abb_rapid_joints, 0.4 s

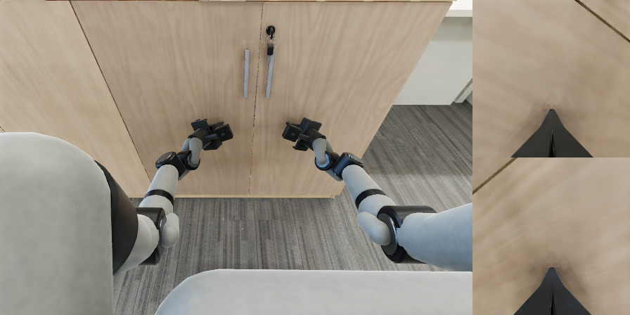R joints -16 3 3 -55 -59 -37 -6, 690 -117 -378, 84 52 -14, 38 -37 85, 0. L joints -14 4 4 -57 -59 -37 -7, 687 119 -376, 84 -52 -13, -37 -38 -85, 0. Torso joints 309. Base. Camera 67 61 135, 67 0 -74, 1 -100 0
T_ROB_R: MoveAbsJ [-15.6,3.4,3.4,-55.1,-58.7,-37.3,-6.3], vmax, fine, tool0;
T_ROB_R: g_MoveTo 0.0;
T_ROB_L: MoveAbsJ [-14.3,3.8,3.7,-57.4,-58.5,-37.3,-6.7], vmax, fine, tool0;
T_ROB_L: g_MoveTo 0.0;
Set_torso [308.5];
Set_base [0.0,0.0,0.0];

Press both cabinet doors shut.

T_ROB_R: MoveAbsJ [-10.8,5.0,1.2,-64.9,-55.2,-34.2,-9.7], vmax, fine, tool0;
T_ROB_L: MoveAbsJ [-9.7,5.2,2.1,-66.5,-55.6,-34.7,-9.8], vmax, fine, tool0;
Set_base [0.4,0.0,0.0];
